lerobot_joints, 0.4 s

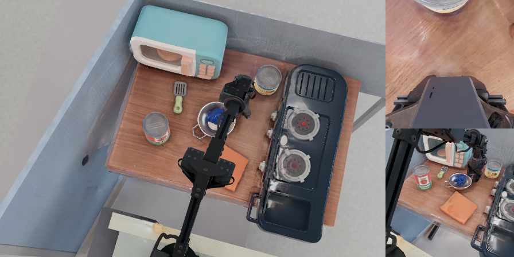R joints -4 43 -18 3 67 31, 423 -30 22, -4 2 -100, -61 -80 1, 36. Camera 7 -35 1281, 25 7 -96, 28 -96 0
{"j1.pos": -4.5, "j2.pos": 43.1, "j3.pos": -17.8, "j4.pos": 2.9, "j5.pos": 66.9, "j6.pos": 31.2, "grip.pos": 64}

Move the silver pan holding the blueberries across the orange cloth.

{"j1.pos": -2.9, "j2.pos": 42.2, "j3.pos": -16.7, "j4.pos": 2.2, "j5.pos": 65.3, "j6.pos": 32.0, "grip.pos": 0}
